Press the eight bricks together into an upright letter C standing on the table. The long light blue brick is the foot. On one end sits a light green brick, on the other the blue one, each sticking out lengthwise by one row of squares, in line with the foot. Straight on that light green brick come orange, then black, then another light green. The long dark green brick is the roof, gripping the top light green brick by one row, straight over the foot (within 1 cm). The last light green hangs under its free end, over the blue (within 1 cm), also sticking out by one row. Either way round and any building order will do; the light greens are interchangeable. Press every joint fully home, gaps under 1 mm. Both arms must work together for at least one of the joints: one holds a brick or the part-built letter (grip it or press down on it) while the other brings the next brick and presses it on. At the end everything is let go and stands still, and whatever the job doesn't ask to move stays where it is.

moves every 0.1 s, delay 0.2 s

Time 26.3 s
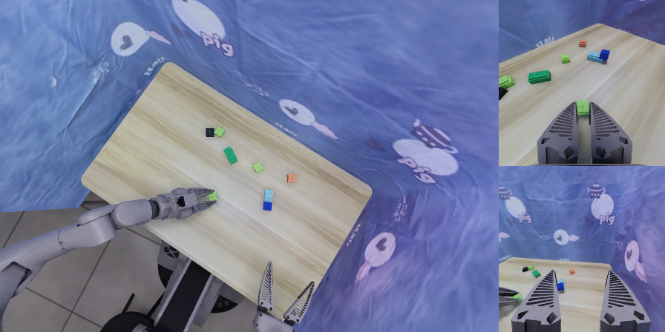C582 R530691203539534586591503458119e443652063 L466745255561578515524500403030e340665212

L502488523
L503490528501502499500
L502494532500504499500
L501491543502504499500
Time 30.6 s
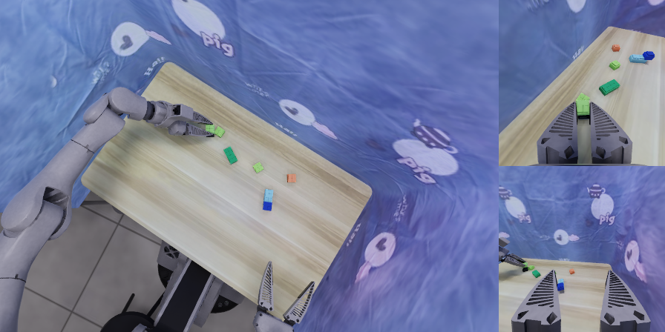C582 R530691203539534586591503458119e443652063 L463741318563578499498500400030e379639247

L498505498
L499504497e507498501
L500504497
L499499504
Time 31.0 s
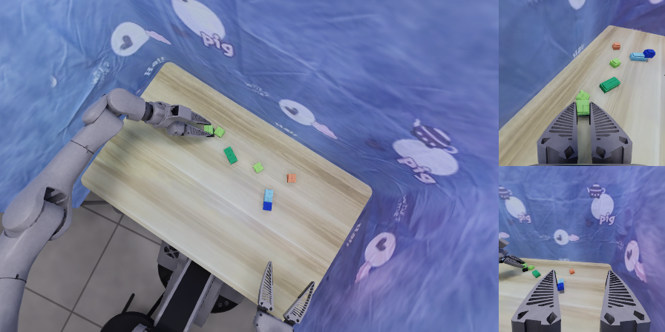C582 R530691203539534586591503458119e443652063 L462744317563578498498499400030e379639247

L499501502
L500502500
L500503499
L500504499
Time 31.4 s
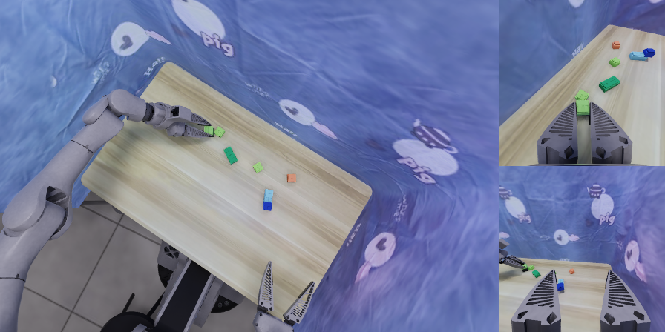C582 R530691203539534586591503458119e443652063 L462743318563578499498500400030e381639247

L500504499
L500504499
L498505499e509499501
L497505499e509499501
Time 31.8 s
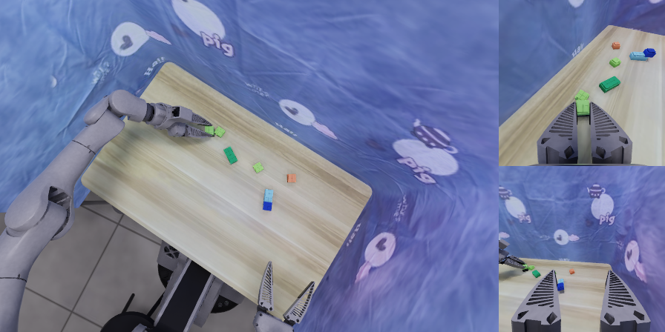C582 R530691203539534586591503458119e443652063 L463744318563577499498500400030e382639247

L495503502
L494504502
L496504500
L496504499
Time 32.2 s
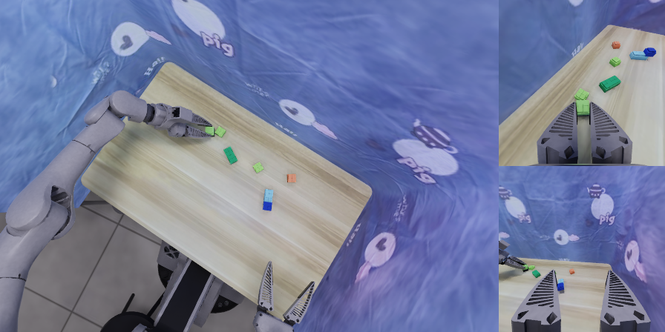C582 R530691203539534586591503458119e443652063 L462745318564577499498500400030e383638247

L497503499
L498502498
L498502498
L498502499
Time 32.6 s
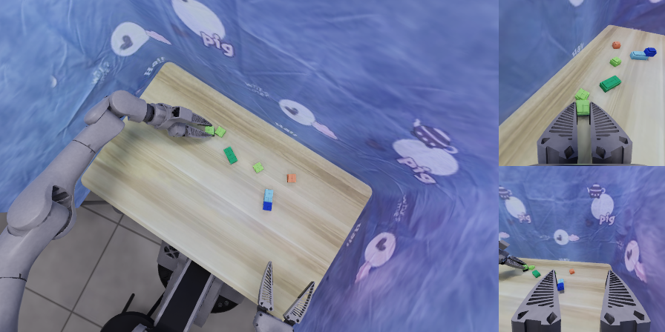C582 R530691203539534586591503458119e443652063 L462745318564577498498500400030e384638247

L498503499
L498503499
L498502500
hold
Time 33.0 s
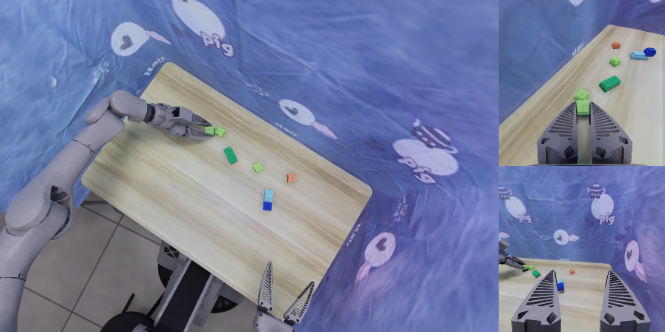C582 R530691203539534586591503458119e443652063 L462745318563577498498500400030e383638247

hold
hold
hold
hold
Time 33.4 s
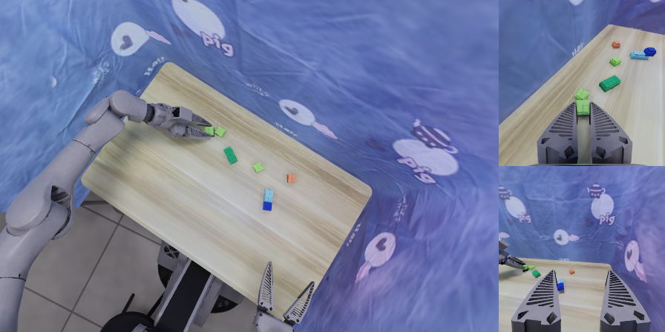C582 R530691203539534586591503458119e443652063 L462745318563577498498500400030e382638247

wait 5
L499494500
L499488500
L504480498
L508475497
L520481490
L529489486
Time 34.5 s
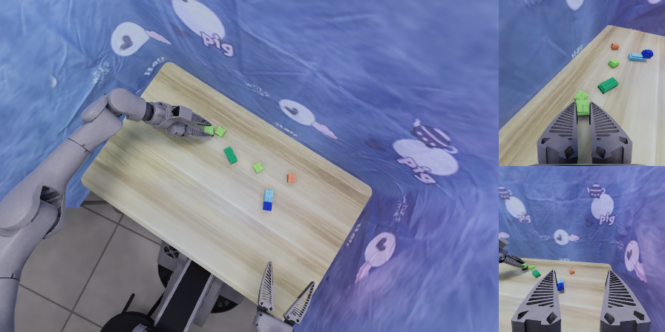C582 R530691203539534586591503458119e443652063 L463739316562578498497500400030e378636247

L532493483
L532495482
L534495481
L536496480
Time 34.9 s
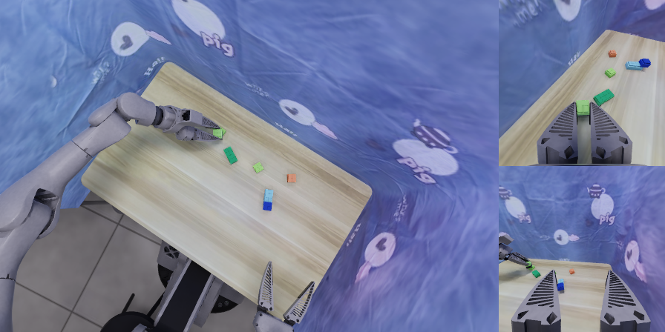C582 R530691203539534586591503458119e443652063 L474736311562578499498500400030e376636247

L525496486
L525496486
L530496484
L537494479
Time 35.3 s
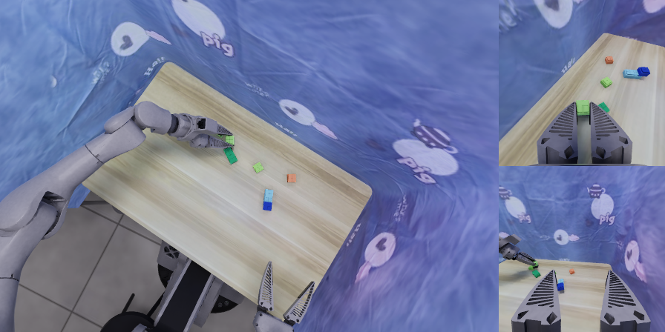C582 R530691203539534586591503458119e443652063 L484736306562578499498501400030e378638247

L525495485
L525495486e509507498
L531495484
L535499478
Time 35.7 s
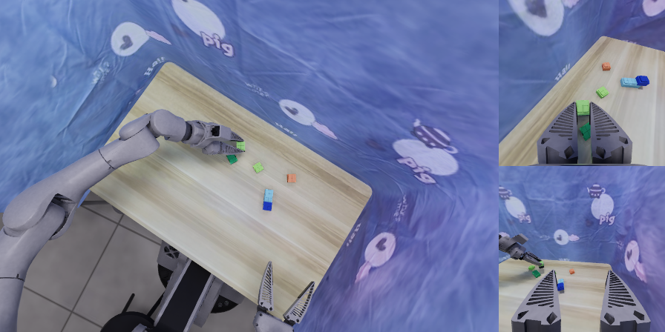C582 R530691203539534586591503458119e443652063 L495734301563578499498500400030e383639247

L523498486
L524496487
L530496485
L535495482
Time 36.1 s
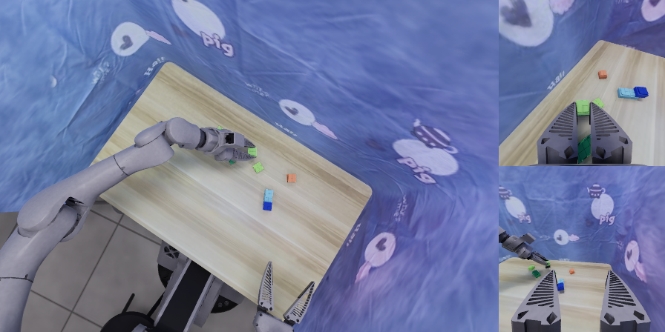C582 R530691203539534586591503458119e443652063 L505735294563578499498500400030e388641246

L523496488
L523496487
L529496486500499499500
L535495481
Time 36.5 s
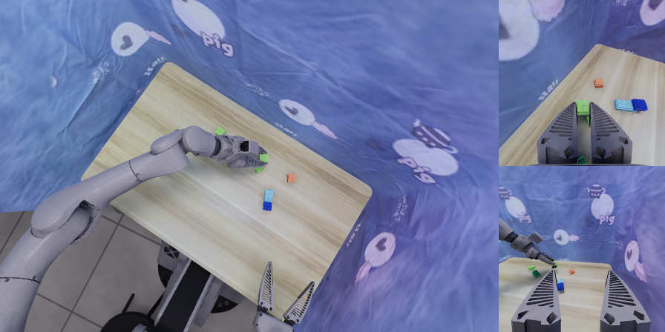C582 R530691203539534586591503458119e443652063 L516734289563578499498500400030e395642245

L524495486
L524494487
L530495486
L536494481
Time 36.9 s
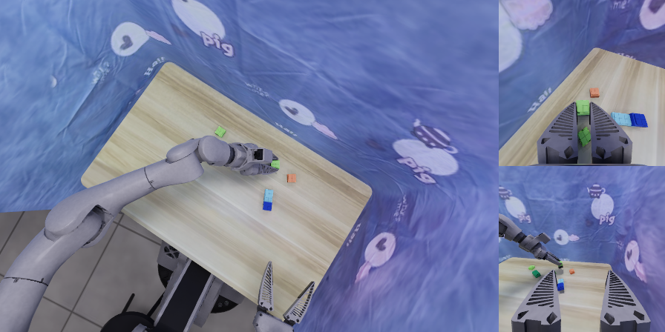C582 R530691203539534586591503458119e443652063 L526734283563578499499500400030e403642244

L524495486
L521495488
L522497489
L523496488
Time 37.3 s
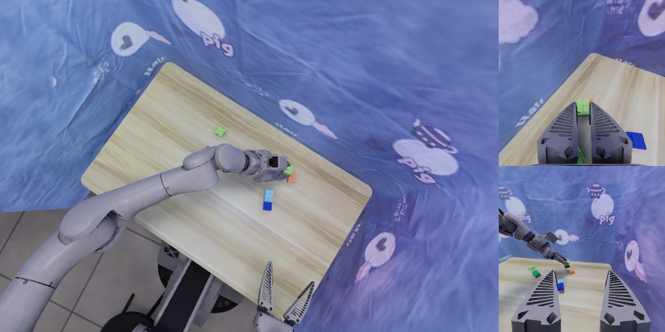C582 R530691203539534586591503458119e443652063 L536733278563577499499500400030e411641241

L519495491e516500492
L516495493e513500493
L512500489
L507500494
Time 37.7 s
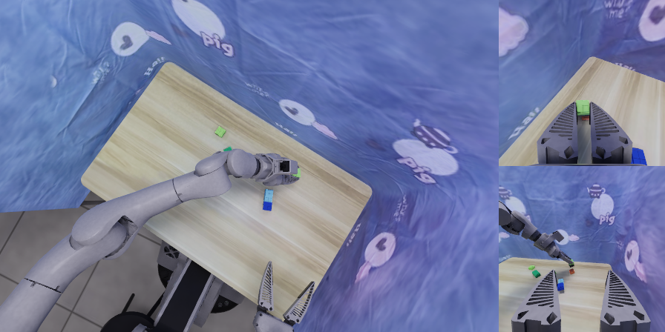C582 R530691203539534586591503458119e443652063 L544731274564577500499501400030e417641239

L504501498
L503502500
L502504501
L502503501
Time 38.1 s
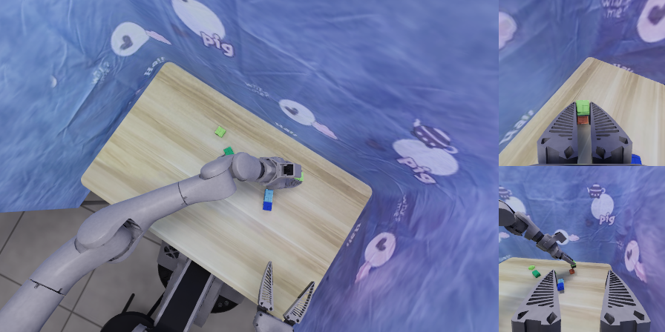C582 R530691203539534586591503458119e443652063 L545733272563577499499499400030e419641238

L501504500
L501505499
L501505500
L501502500
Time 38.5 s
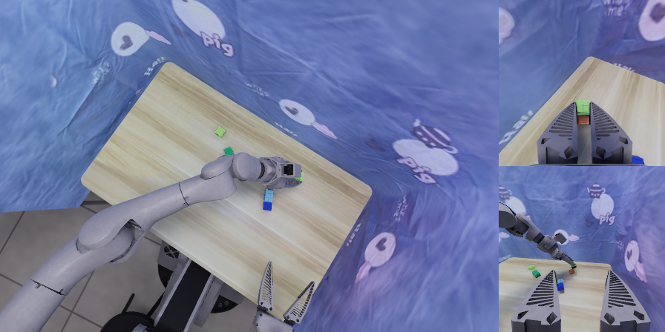C582 R530691203539534586591503458119e443652063 L545734273563577499499500400030e420641237

hold
hold
L502499499
L502499499
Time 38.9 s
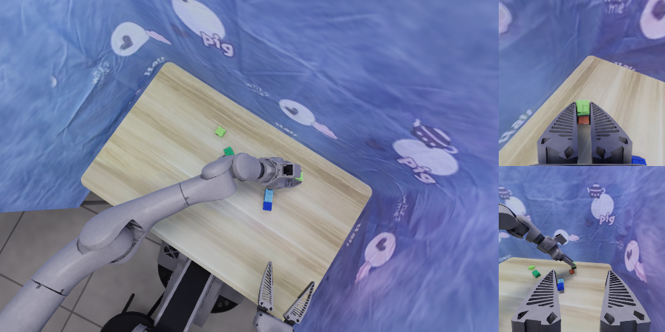C582 R530691203539534586591503458119e443652063 L545735273563577499499500400030e420641237

hold
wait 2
L495501500
L490503500
L487506501
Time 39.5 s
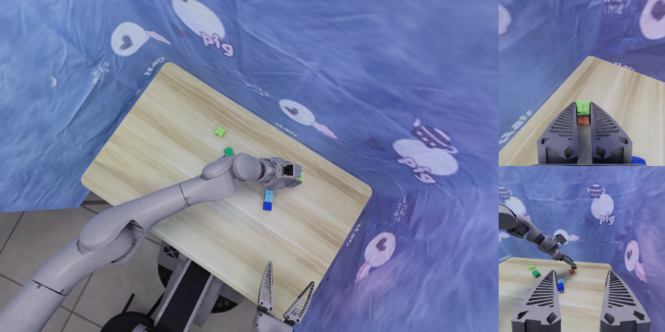C582 R530691203539534586591503458119e443652063 L546735272564577499498500400030e419642237

L488506501
L493505500
L496505500
L499503500
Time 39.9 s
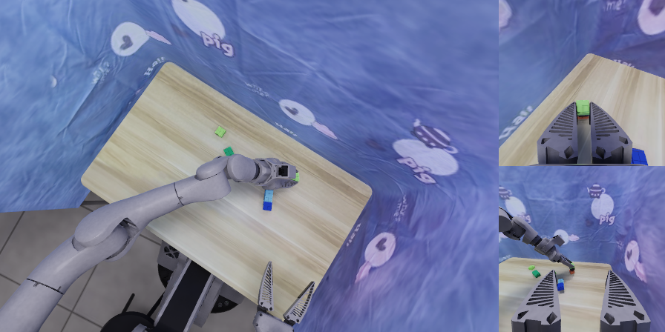C582 R530691203539534586591503458119e443652063 L542737272563577499498501400030e416644238

L499502501
L500502500
L500502500
L500502500
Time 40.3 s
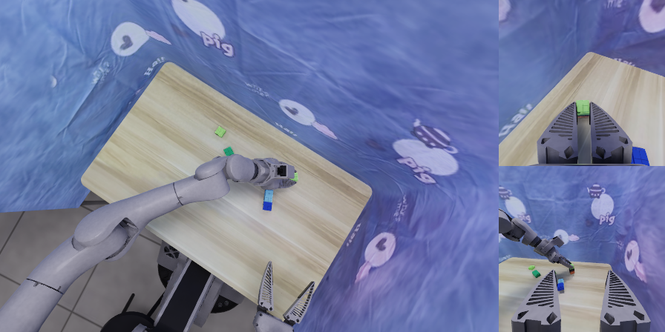C582 R530691203539534586591503458119e443652063 L541738273563577499498500400030e415645238

L500503500
L500503500
L500504500
L500504499
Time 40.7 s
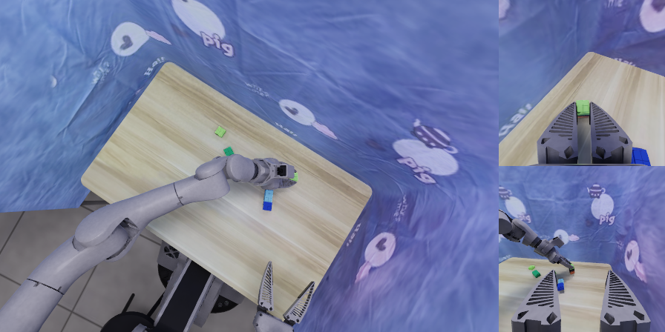C582 R530691203539534586591503458119e443652063 L542739273564577499498500400030e416645238

L499505499
L497506500
L495506500
L495505500
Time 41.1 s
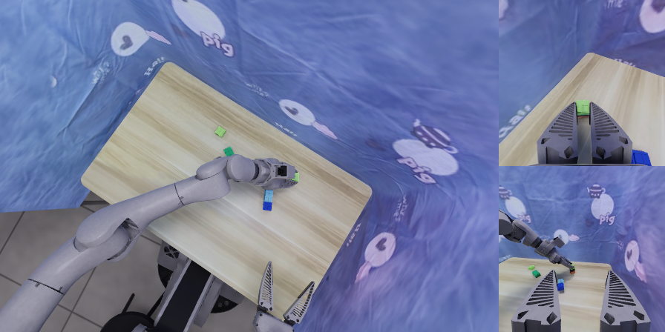C582 R530691203539534586591503458119e443652063 L542739272564577499498500400030e416645238

L496505501
L496505501
L496505501
L497503500
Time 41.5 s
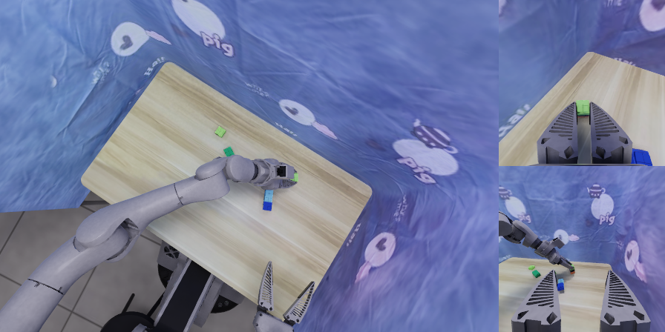C582 R530691203539534586591503458119e443652063 L542740272564577499498500400030e416645238

L498502500
L498503500
L497503501
L497503501
L497503501
L497503501
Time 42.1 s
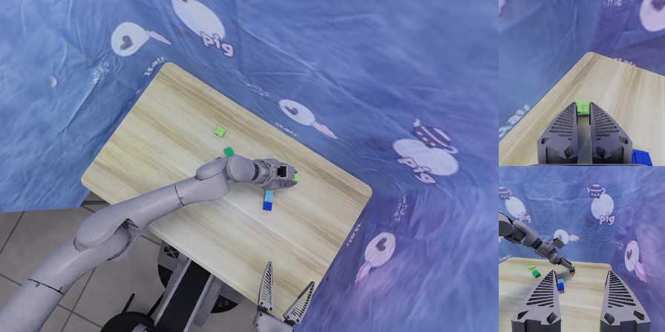C582 R530691203539534586591503458119e443652063 L542740272564577499498500400030e416645238

L496503501
L496503501
L497502501
L497503501
L497503501
L497502501
L497502501
L497502501
L497497501
L497491501
L495481502499498500500
L496472504499497499500
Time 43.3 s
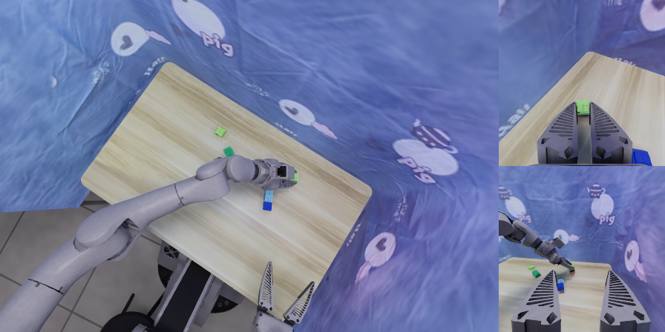C582 R530691203539534586591503458119e443652063 L541740272563578499498500400030e415645238

L485480512500493500500
L475489518500490500500
L473497515499490500500
L472500515498490500500
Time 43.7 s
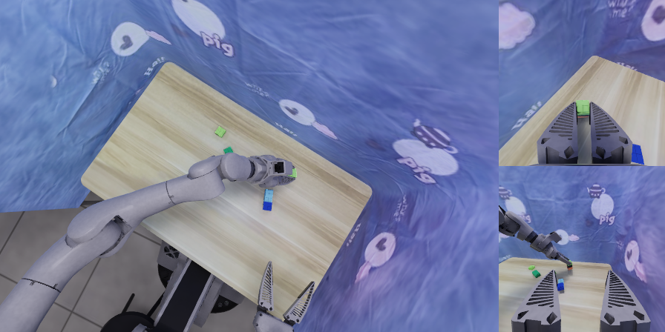C582 R530691203539534586591503458119e443652063 L536731278564577506507501400030e408647240

L471500516498489500500
L469500518499488500500
L480502509499493500500
L480502508499493500500
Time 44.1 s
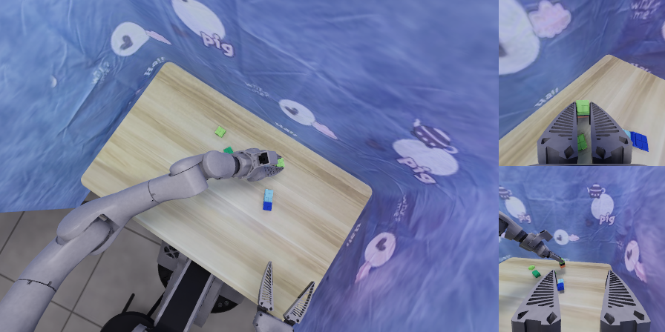C582 R530691203539534586591503458119e443652063 L525729287562577516524501403030e398653240

L475498515499490500500
L470500517498489500500
L480502508498493500500
L480502508499492500500
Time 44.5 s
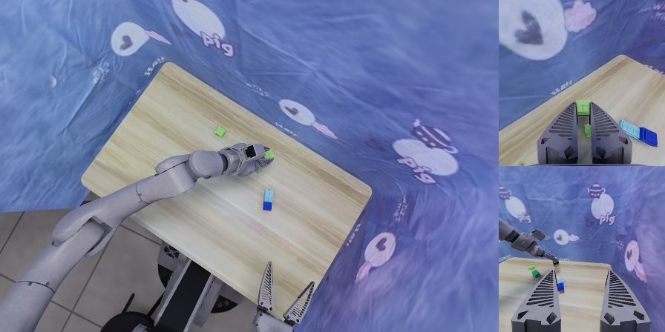C582 R530691203539534586591503458119e443652063 L515729294560577524536500407030e392658238

L476498514499490500500
L472500515499489500500
L483500507499493500500
L484501506498493500500e491504497
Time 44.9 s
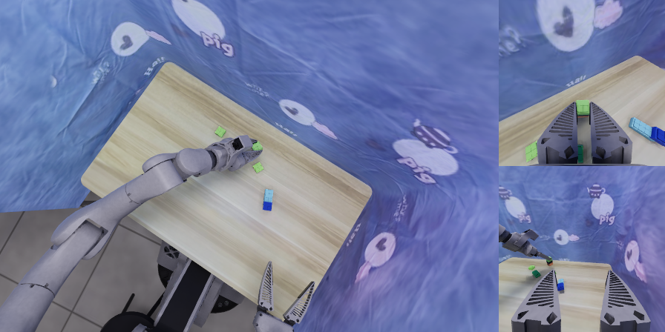C582 R530691203539534586591503458119e443652063 L504728301555577532549501413030e388662235

L477498514499490499500e489505497
L469497521500489499500
L481501509499494500500
L482501508499493500500
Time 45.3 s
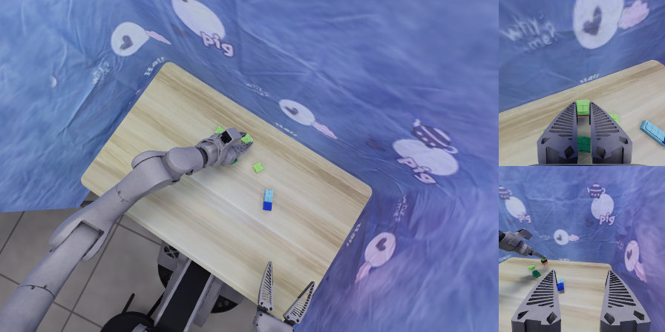C582 R530691203539534586591503458119e443652063 L495727308551577539560501420030e385665233

L477497515499490499500
L474499516499489499500
L485500508499493499500e494501499
L487500506499494500500e493499501
